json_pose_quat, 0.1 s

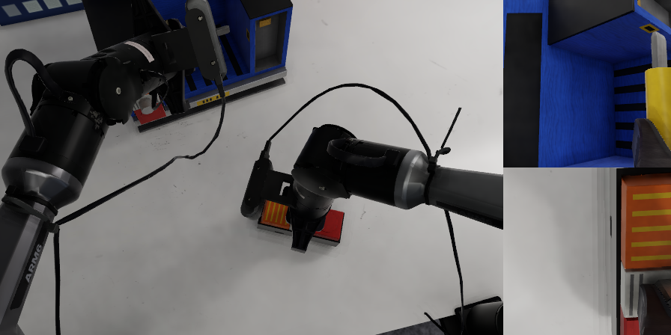R 231 -53 69, -1 -1 -100, 87 -49 -1, 20. L 455 66 249, 67 -43 -61, -70 -8 -71, 16. Camera 91 66 683, 36 -9 -93, -24 -97 0
{"right": {"position": [0.231, -0.053, 0.069], "rotation": [0.001, 0.863, 0.505, -0.006], "gripper": 0.020}, "left": {"position": [0.455, 0.066, 0.249], "rotation": [0.115, -0.599, 0.667, -0.427], "gripper": 0.016}}

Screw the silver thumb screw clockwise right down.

{"right": {"position": [0.231, -0.053, 0.066], "rotation": [-0.005, 0.955, 0.295, -0.007], "gripper": 0.008}, "left": {"gripper": 0.000}}
